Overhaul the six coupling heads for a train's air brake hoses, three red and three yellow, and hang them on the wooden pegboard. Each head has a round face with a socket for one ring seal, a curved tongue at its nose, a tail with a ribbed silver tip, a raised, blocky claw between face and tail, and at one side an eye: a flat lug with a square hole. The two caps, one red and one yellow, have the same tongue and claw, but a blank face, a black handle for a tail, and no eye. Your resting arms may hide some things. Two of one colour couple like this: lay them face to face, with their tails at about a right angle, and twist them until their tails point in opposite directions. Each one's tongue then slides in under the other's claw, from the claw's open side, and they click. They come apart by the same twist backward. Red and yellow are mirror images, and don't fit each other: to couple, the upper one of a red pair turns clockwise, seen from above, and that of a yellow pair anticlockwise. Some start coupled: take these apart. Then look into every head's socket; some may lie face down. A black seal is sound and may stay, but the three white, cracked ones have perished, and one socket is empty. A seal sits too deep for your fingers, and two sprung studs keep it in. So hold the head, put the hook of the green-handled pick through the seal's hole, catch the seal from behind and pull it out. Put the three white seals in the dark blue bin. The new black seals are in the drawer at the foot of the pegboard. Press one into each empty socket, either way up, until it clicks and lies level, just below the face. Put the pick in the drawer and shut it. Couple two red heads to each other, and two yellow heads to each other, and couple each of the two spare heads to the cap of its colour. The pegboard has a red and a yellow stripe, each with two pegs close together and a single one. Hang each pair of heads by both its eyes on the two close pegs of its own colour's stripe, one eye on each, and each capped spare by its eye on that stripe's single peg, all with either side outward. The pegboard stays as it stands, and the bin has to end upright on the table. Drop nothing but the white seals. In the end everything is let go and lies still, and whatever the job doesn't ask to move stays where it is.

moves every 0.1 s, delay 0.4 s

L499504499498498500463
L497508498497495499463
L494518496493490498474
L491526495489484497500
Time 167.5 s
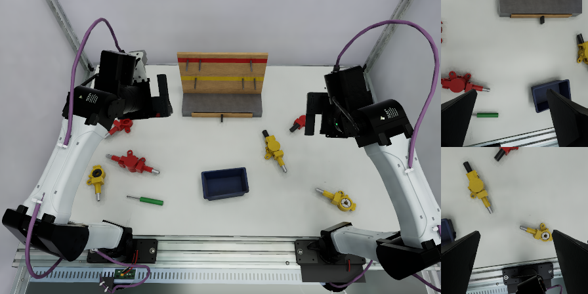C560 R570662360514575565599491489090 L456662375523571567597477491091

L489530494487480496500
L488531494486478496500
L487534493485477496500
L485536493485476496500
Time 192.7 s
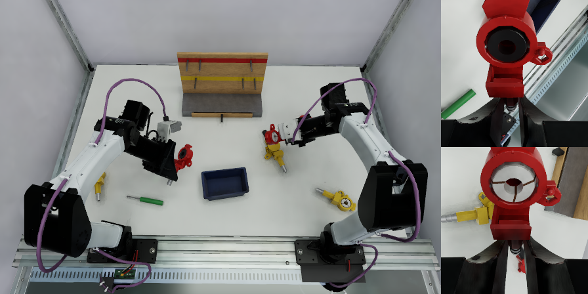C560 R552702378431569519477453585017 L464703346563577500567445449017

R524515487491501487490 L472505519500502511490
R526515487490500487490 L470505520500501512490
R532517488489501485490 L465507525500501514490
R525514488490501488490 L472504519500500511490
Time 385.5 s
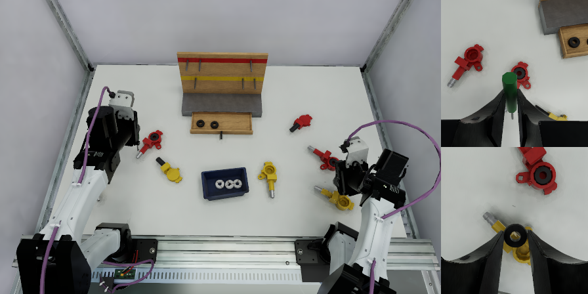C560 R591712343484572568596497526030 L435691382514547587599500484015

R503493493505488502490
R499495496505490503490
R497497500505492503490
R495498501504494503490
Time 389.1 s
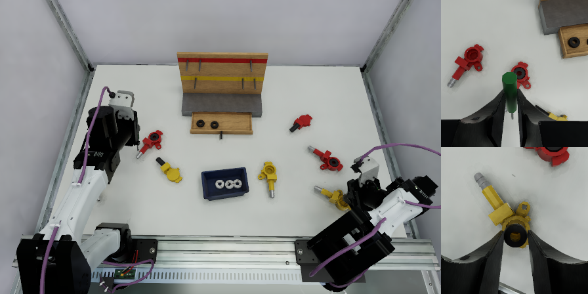C560 R597719334470571564591500542030 L435691382514547587599500484015

R500511500
R500510500
R500509500
R499509500
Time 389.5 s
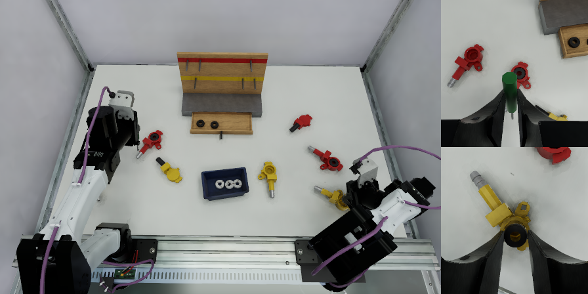C560 R597722334470571563591501542030 L435691382514547587599500484015

R499508500
R498507499
R498506499
R498506499
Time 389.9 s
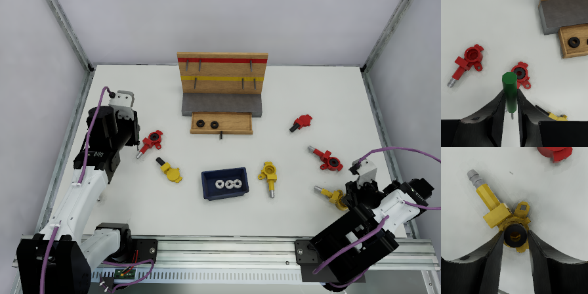C560 R597723335470571564591500542030 L435691382514547587599500484015

R498506499
R498505499
R500503499
hold
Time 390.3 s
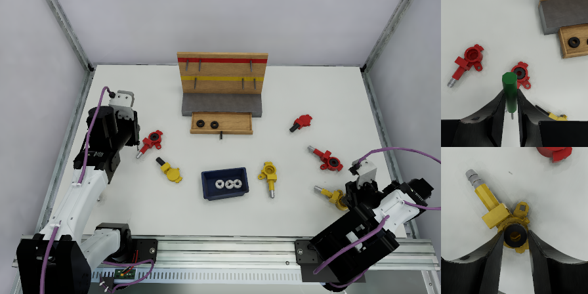C560 R597723335470571564591500542030 L435691382514547587599500484015

hold
hold
hold
R500501499
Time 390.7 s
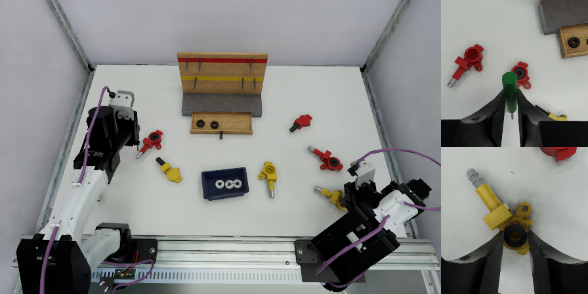C560 R597724335470571563591501542030 L435691382514547587599500484015

R500502499
R500504499
R501506499
R501507499
R501508500
R502507500
R501507500
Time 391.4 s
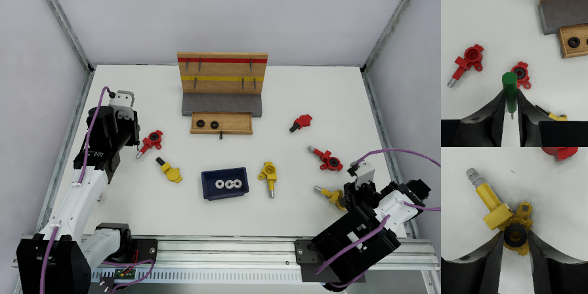C560 R596725334469571563591501542030 L435691382514547587599500484015

R502507500
R502506500
R502506499500500499514
R502506498500500499512
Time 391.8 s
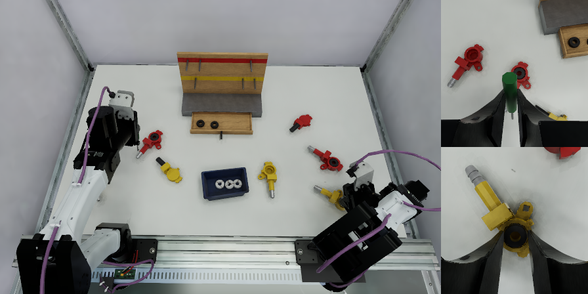C560 R596726335469571563591501542030 L435691382514547587599500484015

R502506498500500499511
R502506498
R501506497
R501506497
